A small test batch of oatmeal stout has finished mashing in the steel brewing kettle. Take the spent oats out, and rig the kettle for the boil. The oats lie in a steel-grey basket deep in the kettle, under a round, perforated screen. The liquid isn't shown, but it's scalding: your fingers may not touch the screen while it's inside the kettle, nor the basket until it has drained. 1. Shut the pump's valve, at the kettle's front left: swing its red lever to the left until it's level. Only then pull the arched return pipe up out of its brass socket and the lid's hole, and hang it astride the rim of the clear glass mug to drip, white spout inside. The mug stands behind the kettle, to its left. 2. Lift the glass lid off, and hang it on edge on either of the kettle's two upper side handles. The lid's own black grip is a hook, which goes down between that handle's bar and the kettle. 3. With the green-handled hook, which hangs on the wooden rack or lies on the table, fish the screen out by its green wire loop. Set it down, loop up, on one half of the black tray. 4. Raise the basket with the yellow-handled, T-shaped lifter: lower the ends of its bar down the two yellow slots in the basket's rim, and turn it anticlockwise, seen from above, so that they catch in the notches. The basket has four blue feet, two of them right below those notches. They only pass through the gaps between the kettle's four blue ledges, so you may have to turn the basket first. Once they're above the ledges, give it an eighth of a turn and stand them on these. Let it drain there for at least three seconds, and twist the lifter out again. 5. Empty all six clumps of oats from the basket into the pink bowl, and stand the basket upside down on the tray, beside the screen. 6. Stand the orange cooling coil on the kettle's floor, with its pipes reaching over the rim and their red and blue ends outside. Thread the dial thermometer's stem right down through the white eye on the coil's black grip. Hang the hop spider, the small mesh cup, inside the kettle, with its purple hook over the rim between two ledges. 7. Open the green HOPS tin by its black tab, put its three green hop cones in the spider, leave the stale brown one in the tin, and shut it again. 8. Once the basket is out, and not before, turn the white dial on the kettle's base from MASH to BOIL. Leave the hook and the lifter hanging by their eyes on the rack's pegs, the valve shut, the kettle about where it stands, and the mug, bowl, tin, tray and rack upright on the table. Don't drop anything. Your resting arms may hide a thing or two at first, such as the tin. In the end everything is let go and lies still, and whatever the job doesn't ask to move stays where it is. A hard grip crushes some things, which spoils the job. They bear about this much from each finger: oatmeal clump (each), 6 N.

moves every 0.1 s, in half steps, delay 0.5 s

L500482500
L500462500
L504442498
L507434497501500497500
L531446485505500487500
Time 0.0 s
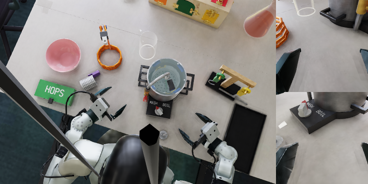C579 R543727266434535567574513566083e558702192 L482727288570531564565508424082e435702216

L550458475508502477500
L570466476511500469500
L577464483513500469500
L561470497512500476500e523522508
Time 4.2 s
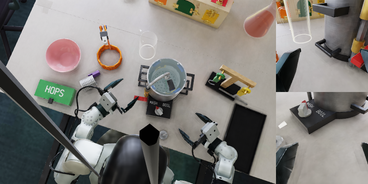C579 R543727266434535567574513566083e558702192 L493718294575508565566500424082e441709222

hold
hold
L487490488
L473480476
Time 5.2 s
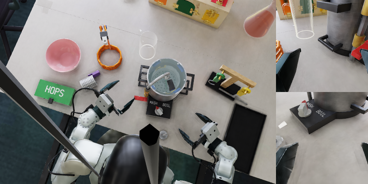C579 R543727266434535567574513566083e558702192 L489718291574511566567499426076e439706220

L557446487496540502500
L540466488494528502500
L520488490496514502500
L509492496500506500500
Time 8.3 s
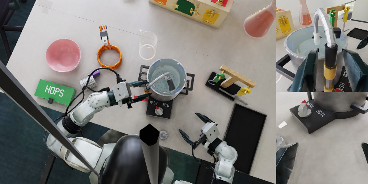C579 R543727266434535567574513566083e558702192 L510698289595509530530501405025e434706247

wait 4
L500484500
L500466500
L498440501
L499416503505500496490
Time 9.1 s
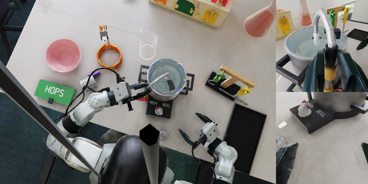C579 R543727266434535567574513566083e558702192 L510698289595509530530500405015e434706247

L496428510507498495490
L492464518
L482484551503490497490
L476488583505484496490e496482523
L463492617507478495490e501482528
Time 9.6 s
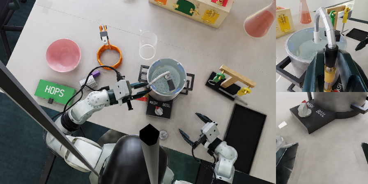C579 R543727266434535567574513566083e558702192 L510693290595512530530499405016e434704250

L455496633507476497490
L455504628504476498490
L456512615504478500490
L470512579503484501490
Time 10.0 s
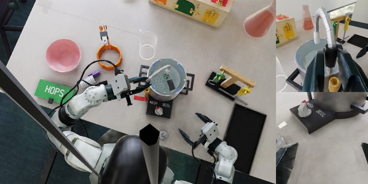C579 R543727266434535567574513566083e558702192 L509687294594510532532499405016e435702256

L479510554503488501490
L492500527504494498490
L495492515506496498490
L497486508506498498490
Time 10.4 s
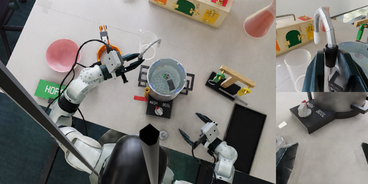C579 R543727266434535567574513566083e558702192 L503688314590508543543499410016e436699261

L498482505506498500490
L498484505506500498490
L497484503506500500490
L497486503
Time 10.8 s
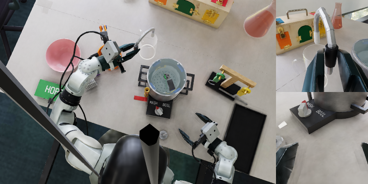C579 R543727266434535567574513566083e558702192 L500692323587510548549499413016e438699264

L497490503
L499492503
L500496500
hold
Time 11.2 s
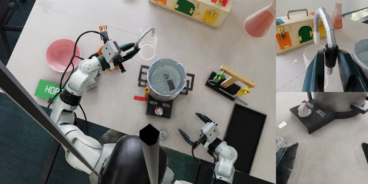C579 R543727266434535567574513566083e558702192 L500691323587509548548499413016e438699264

hold
hold
L500524500
L498550501496498502490
